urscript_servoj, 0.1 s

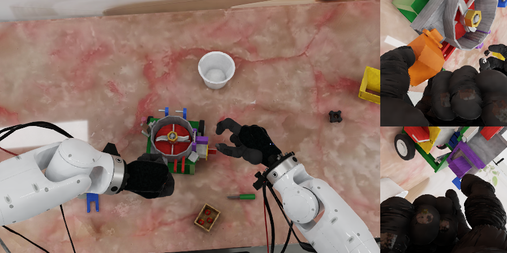R joints -97 -46 64 -100 -15 -14 -10, 427 -120 167, 13 98 -14, -99 14 1, 20, tips 14 -129 196, 10 -163 196, 8 -122 129, 21 -120 123, 32 -118 111. L joints 11 -38 16 -111 93 -26 21, 354 33 168, 24 -4 -97, -12 -99 1, 38, tips -12 118 190, -12 171 193, -1 122 126, 9 123 120, 18 125 100. Camera 79 -20 1214, 34 -3 -94, -9 -100 0
servoj([-1.6885, -0.7979, 1.1198, -1.7448, -0.2534, -0.2392, -0.1778]) # right
rq_move(201) # right
set_thumb([0.014, -0.129, 0.196]) # right
set_index([0.010, -0.163, 0.196]) # right
set_middle([0.008, -0.122, 0.129]) # right
set_ring([0.021, -0.120, 0.123]) # right
set_little([0.032, -0.118, 0.111]) # right
servoj([0.1934, -0.6701, 0.2867, -1.9328, 1.6282, -0.4536, 0.3622]) # left
rq_move(154) # left
set_thumb([-0.012, 0.118, 0.190]) # left
set_index([-0.012, 0.171, 0.193]) # left
set_middle([-0.001, 0.122, 0.126]) # left
set_ring([0.009, 0.123, 0.120]) # left
set_little([0.018, 0.125, 0.100]) # left

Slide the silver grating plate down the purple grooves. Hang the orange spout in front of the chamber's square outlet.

rq_move(194) # right
set_thumb([0.014, -0.130, 0.196]) # right
servoj([0.2259, -0.6210, 0.3147, -2.0157, 1.7549, -0.3443, 0.2854]) # left
rq_move(177) # left
set_middle([-0.001, 0.122, 0.125]) # left
